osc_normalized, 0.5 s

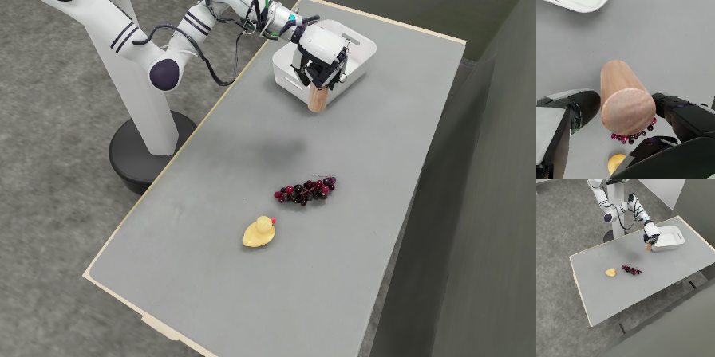R 430 -308 211, 9 -14 -99, 53 -83 17, 45, tips 14 35 153, 16 107 157, -2 74 89, -21 74 81, -41 76 77. Camera 13 -780 816, 25 44 -86, 86 -50 0

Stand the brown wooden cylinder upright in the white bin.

[0.169, 0.421, 0.043, -0.004, 0.001, 0.039, 0.45, 0.000, 0.000, 0.000, 0.000, 0.000, 0.000, 0.000, 0.000, 0.000, 0.000, 0.000, 0.000, 0.000, 0.000, 0.000]
